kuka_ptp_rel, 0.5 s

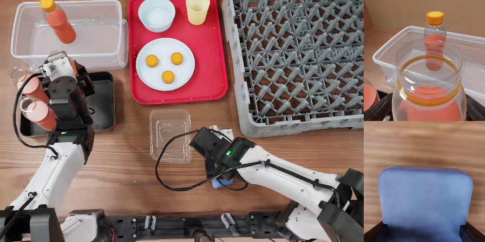R joints 51 84 41 -43 5 46, 158 -84 29, 10 -1 -100, 6 -100 2, 50. L joints -1 77 33 24 -21 -5, 395 317 186, 87 36 -33, 38 -93 -2, 59. Camera 24 31 890, 30 -1 -95, -3 -100 0

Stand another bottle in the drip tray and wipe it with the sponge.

R: PTP_REL {A1 -2.26, A2 -3.53, A3 11.24, A4 -14.84, A5 -0.51, A6 -1.00}
R: GRIP(39.9)
L: PTP_REL {A1 -3.86, A2 -18.22, A3 -6.77, A4 -13.45, A5 21.83, A6 6.84}
L: GRIP(48.0)
